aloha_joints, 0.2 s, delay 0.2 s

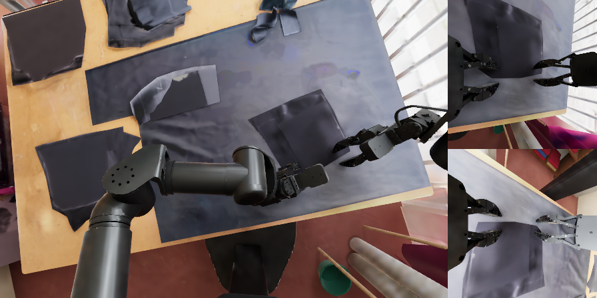R joints -75 -59 108 -69 -19 -33 63, 370 -302 18, -26 43 -86, 86 51 0, 36. L joints 114 167 83 -100 90 47 36, 306 -164 18, 19 -46 -87, -93 -38 0, 36. Camera 303 3 815, 11 11 -99, 2 -99 -11
[1.992, 2.920, 1.456, -1.753, 1.570, 0.824, 0.621, 0.34, -1.302, -1.032, 1.884, -1.211, -0.324, -0.568, 1.107, 0.34]

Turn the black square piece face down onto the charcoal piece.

[1.994, 2.918, 1.455, -1.754, 1.567, 0.823, 0.623, 0.00, -1.304, -1.040, 1.883, -1.215, -0.326, -0.577, 1.109, 0.00]
